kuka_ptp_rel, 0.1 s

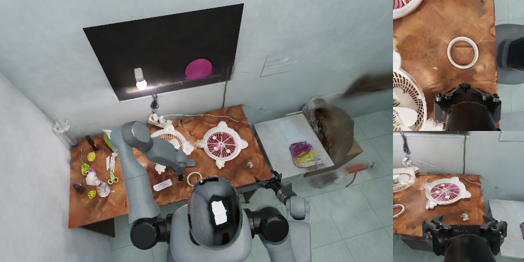R joints -120 72 71 134 20 -32 -38, 304 -343 183, 78 22 -58, 28 -96 1, 102. L joints 135 77 -54 -110 -93 29 4, 339 125 55, -1 1 -100, -100 -8 1, 2. Camera -110 46 1399, 50 -2 -86, -6 -100 -1

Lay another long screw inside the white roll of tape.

L: PTP_REL {A1 1.38, A2 2.33, A3 -2.23, A4 1.97, A5 -3.08, A6 1.51, A7 -1.56}
L: GRIP(0.0)
